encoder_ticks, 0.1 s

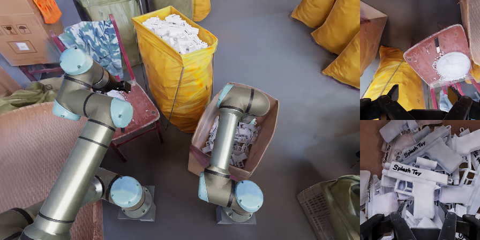R joints 75 -23 86 -148 -107 -2, 633 -355 123, -17 -25 -96, 18 95 -27, 63. L joints 73 -127 113 -104 -83 -14, 369 312 822, 48 -1 -88, 1 100 -1, 88. Camera -189 7 1419, 57 3 -82, 4 -100 -2
2907,1789,3027,366,832,2031,63,2876,600,3330,868,1106,1885,88

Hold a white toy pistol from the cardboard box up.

2906,1809,3006,383,833,2035,64,2876,600,3330,868,1106,1885,88
